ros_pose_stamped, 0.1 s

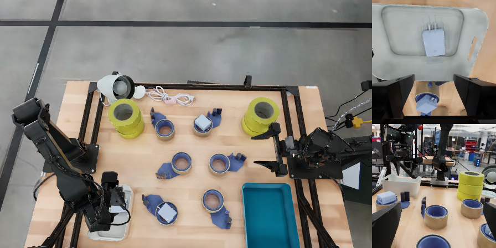R -17 -216 211, -5 100 0, 100 5 6, 80. L -193 267 118, 0 -28 -96, 100 -1 1, 64. Camera -305 20 1040, 42 1 -91, 2 -100 0
right_pose: {position: {x: -0.0168, y: -0.2156, z: 0.2109}, orientation: {x: -0.473, y: -0.526, z: -0.503, w: 0.497}}
right_gripper: {position: 0.0798}
left_pose: {position: {x: -0.1932, y: 0.2675, z: 0.1177}, orientation: {x: 0.702, y: 0.698, z: -0.097, w: 0.100}}
left_gripper: {position: 0.0640}

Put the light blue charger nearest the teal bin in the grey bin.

right_pose: {position: {x: -0.0168, y: -0.2155, z: 0.2107}, orientation: {x: -0.473, y: -0.527, z: -0.502, w: 0.497}}
left_pose: {position: {x: -0.1979, y: 0.2352, z: 0.1327}, orientation: {x: 0.744, y: 0.652, z: -0.111, w: 0.098}}
left_gripper: {position: 0.0655}
